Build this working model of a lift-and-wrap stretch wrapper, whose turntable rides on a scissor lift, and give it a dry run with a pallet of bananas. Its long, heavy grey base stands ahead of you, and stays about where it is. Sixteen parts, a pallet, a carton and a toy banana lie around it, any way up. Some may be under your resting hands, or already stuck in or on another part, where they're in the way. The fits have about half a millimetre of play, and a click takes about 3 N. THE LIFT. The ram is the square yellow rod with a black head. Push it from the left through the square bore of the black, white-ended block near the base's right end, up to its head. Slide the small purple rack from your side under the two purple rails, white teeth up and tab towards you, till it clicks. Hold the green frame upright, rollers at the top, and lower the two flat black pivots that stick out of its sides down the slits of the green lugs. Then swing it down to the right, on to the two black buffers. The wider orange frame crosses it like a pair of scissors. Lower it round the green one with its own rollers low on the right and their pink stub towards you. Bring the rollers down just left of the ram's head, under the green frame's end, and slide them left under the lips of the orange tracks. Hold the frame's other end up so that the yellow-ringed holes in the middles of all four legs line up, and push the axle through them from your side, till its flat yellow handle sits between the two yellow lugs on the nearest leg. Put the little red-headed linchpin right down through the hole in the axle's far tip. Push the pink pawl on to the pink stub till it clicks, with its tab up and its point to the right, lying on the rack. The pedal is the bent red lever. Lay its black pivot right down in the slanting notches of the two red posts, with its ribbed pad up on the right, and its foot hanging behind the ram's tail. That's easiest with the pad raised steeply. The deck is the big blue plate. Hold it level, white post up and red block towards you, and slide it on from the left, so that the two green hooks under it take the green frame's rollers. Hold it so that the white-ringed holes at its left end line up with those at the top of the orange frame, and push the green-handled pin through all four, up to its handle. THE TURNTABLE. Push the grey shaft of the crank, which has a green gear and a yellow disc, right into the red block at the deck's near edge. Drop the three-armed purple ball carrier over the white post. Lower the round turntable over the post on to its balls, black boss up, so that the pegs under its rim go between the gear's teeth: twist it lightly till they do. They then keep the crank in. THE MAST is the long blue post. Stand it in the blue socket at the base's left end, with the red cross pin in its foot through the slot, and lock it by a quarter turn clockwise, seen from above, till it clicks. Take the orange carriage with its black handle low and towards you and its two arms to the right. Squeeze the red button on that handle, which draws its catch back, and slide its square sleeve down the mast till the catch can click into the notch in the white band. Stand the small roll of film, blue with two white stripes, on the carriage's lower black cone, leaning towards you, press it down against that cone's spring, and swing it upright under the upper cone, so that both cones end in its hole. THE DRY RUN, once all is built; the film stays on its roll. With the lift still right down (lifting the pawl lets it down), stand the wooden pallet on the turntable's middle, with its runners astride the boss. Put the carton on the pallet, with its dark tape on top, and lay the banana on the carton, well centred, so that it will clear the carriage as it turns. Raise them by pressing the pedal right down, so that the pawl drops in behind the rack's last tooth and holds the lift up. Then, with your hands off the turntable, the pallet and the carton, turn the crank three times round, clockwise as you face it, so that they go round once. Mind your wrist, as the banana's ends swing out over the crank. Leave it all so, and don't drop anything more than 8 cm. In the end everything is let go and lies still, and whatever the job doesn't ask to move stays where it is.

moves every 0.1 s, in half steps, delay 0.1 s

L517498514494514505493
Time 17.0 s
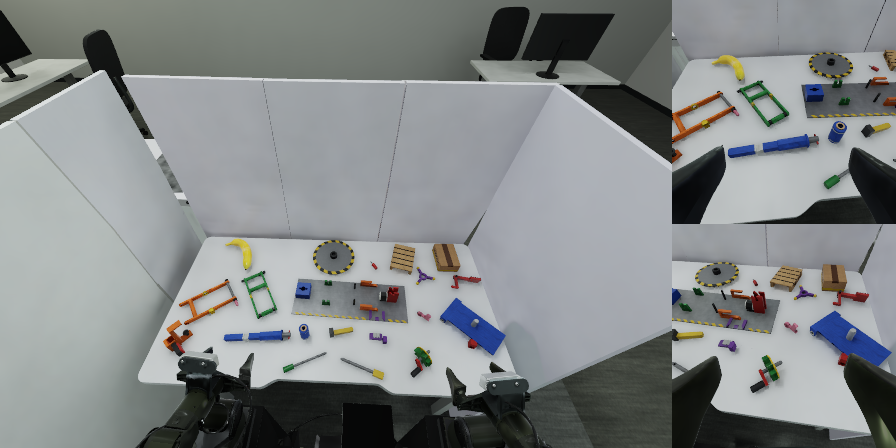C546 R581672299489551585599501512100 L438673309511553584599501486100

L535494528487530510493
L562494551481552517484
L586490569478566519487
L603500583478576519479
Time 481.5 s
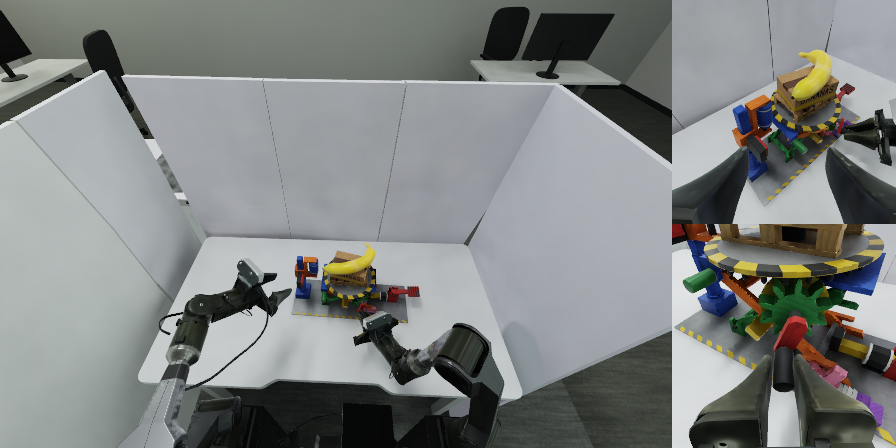C546 R524712350458538582590503544020 L466660350563548561570500428061

R505506498499502498512
R510510493
R510510493
R508508494
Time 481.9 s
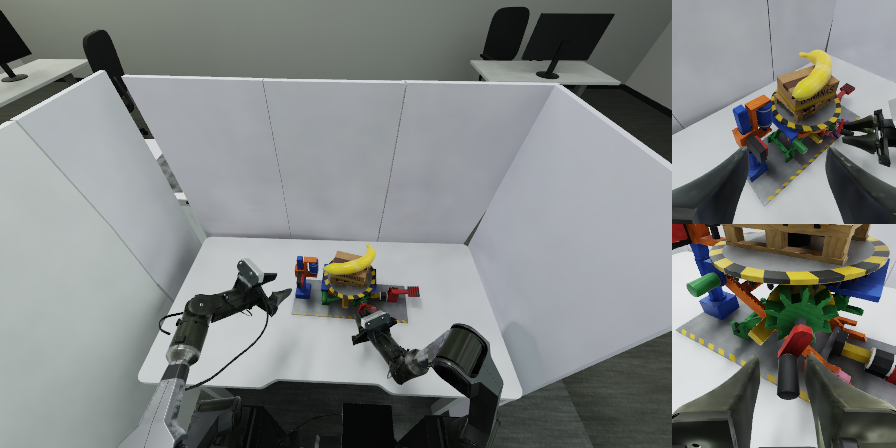C546 R523711351458537583590502545036 L466660350563548561570500428061

R518508477
R526506460
R530496445
R532484440
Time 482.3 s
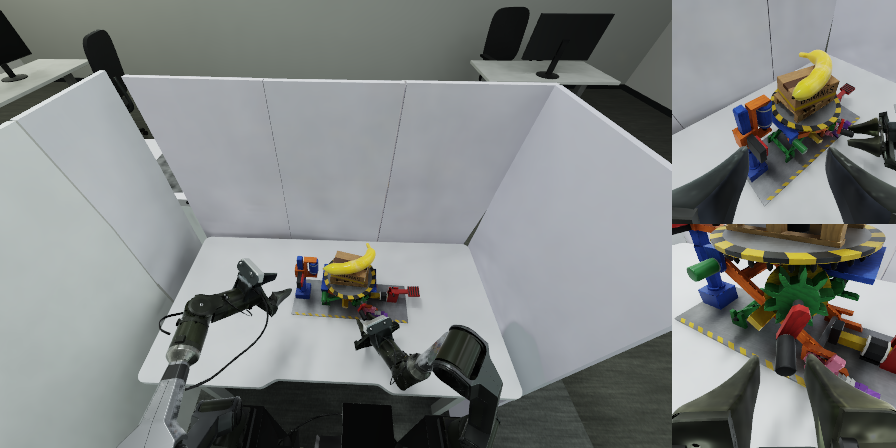C546 R526713346459540582589500545036 L466660350563548561570500428061

R530470445502502504514
R527464453501502506514
R521466464500502504507
R517474470
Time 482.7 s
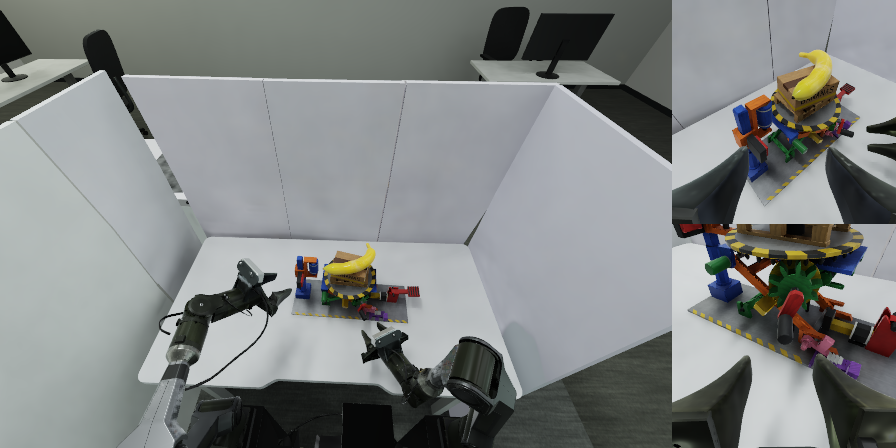C546 R530708337459538583590501544049 L466660350563548561570500428061

R516482473
R512490482
R514488476
R517482468
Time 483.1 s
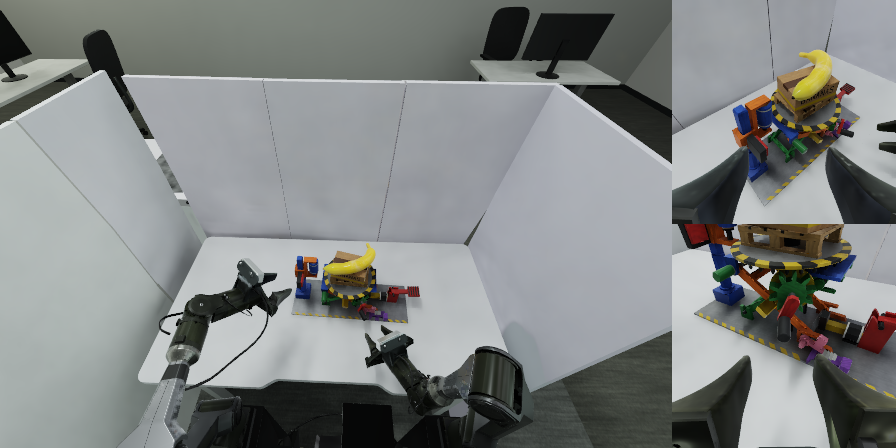C546 R532706334459538583590501544049 L466660350563548561570500428061

R515486474
R511494486
R506500495
R503500497
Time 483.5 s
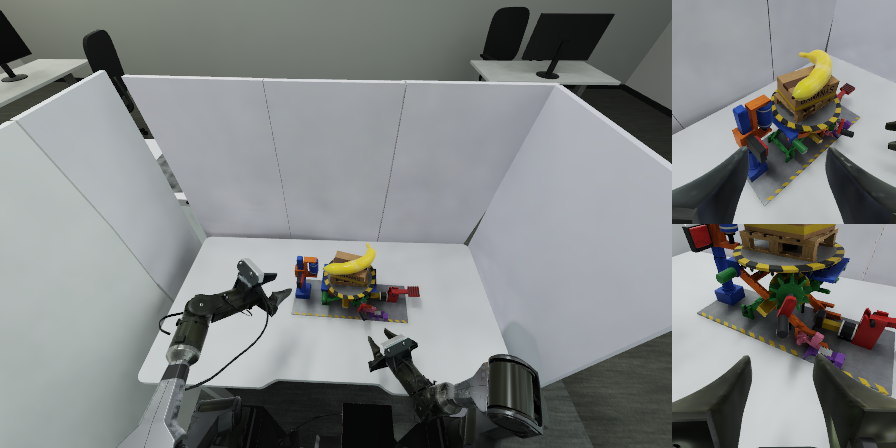C546 R534704331459538583590501543049 L466660350563548561570500428061

R500500496
R500502496
hold
hold
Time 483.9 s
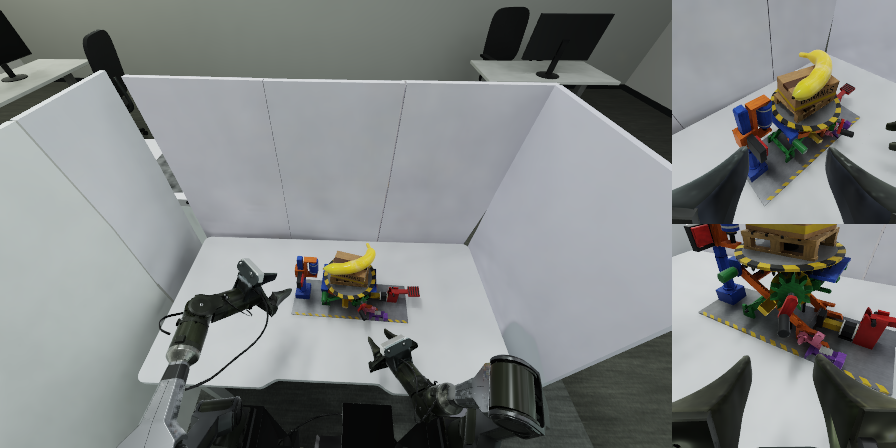C546 R534704330459538583590501544049 L466660350563548561570500428061

hold
hold
hold
hold
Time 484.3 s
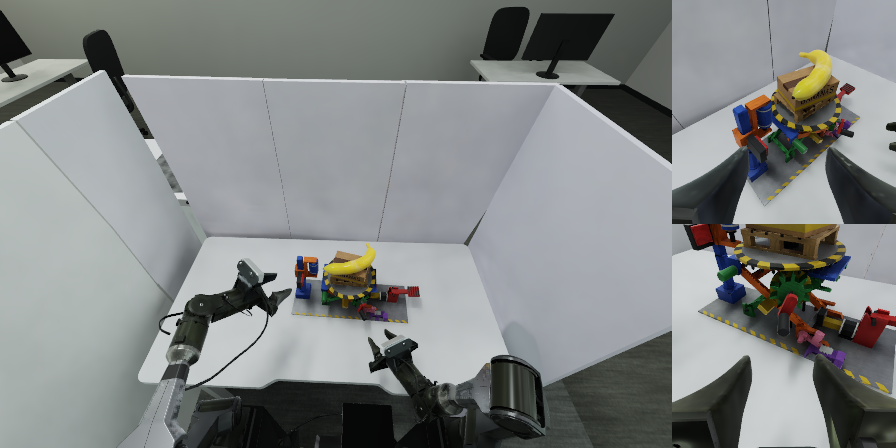C546 R534704330459539583590502544049 L466660350563548561570500428061

hold
hold
hold
hold
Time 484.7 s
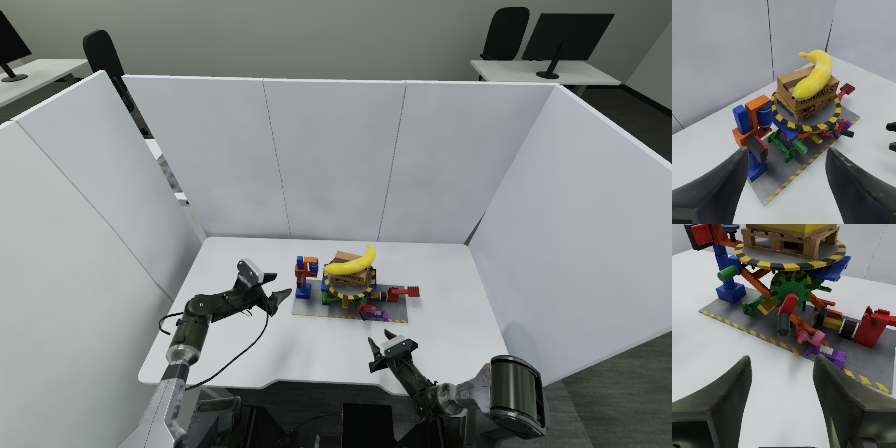C546 R534704330459539583590502544049 L466660350563548561570500428061

hold
hold
hold
hold
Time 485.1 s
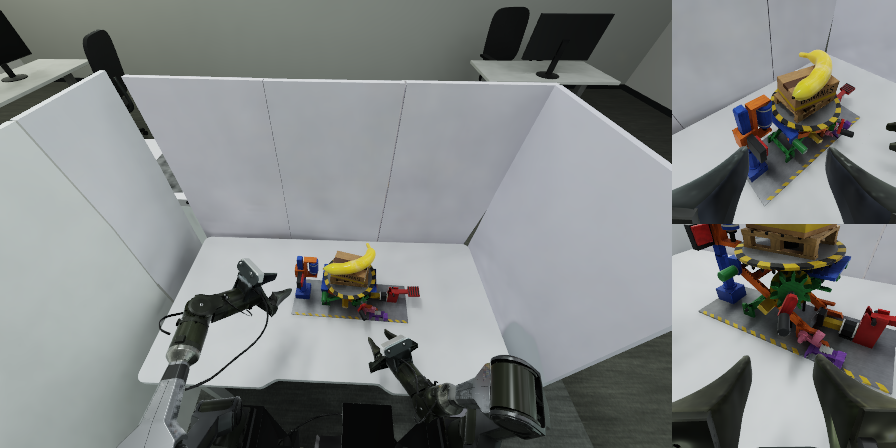C546 R534704330459539583590502544049 L466660350563548561570500428061

hold
hold
hold
hold
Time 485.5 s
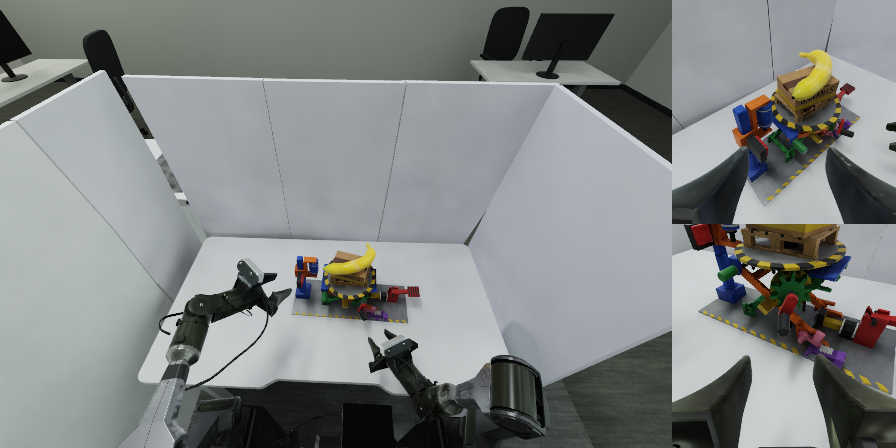C546 R534704330459539583590502544049 L466660350563548561570500428061

done
